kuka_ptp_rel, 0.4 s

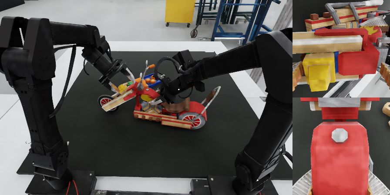R joints 30 97 58 -16 -37 -40, 303 -9 131, 13 74 -66, 98 -17 0, 42. L joints -10 107 89 -72 44 2, 323 114 180, -13 -68 -72, -14 -71 69, 90. Camera -195 -3 566, 75 4 -66, 4 -100 -1

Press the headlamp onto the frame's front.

R: GRIP(0.5)
L: PTP_REL {A1 -1.01, A2 -0.10, A3 -1.37, A4 2.23, A5 -0.02, A6 -1.41}
L: GRIP(90.4)
